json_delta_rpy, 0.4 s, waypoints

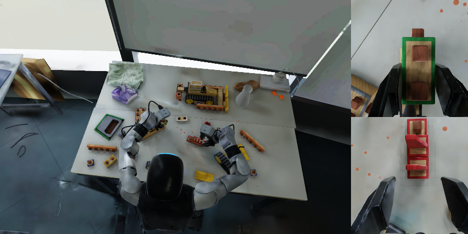R 328 -168 66, 16 46 -87, 94 -34 -1, 51. L 410 81 63, 30 -27 -92, -81 -58 -9, 31. Camera -153 -39 1107, 51 3 -86, 7 -100 0

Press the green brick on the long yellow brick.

{"right": {"grip": 0.63}, "left": {"position": {"x": 0.7, "y": 2.5, "z": -4.5}, "rotation": {"roll": 3.0, "pitch": -0.7, "yaw": 0.0}, "grip": 0.00}}
